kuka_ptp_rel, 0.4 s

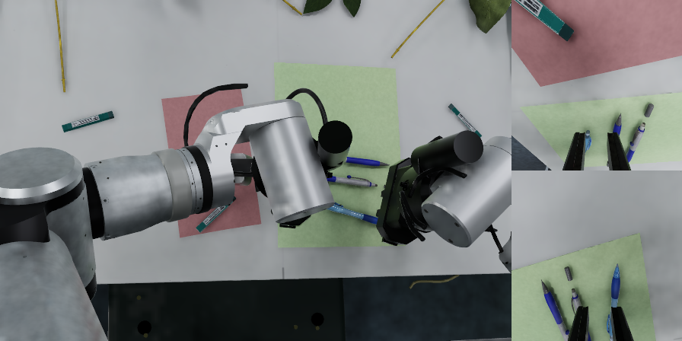R joints -14 -24 30 -110 -16 91 56, 210 -152 58, 0 0 -100, -96 26 0, 21. L joints -52 28 -69 -91 43 61 -68, 233 -16 47, -3 -28 -96, 99 -11 0, 21. Camera 142 201 860, 14 -19 -97, -1 -98 19

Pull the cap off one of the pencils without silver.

R: PTP_REL {A1 0.39, A2 -1.37, A3 1.88, A4 -1.04, A5 -0.08, A6 -0.72, A7 2.82}
R: GRIP(22.1)
L: PTP_REL {A1 0.60, A2 0.22, A3 -0.30, A4 -1.07, A5 -0.91, A6 0.21, A7 -0.82}
L: GRIP(22.1)
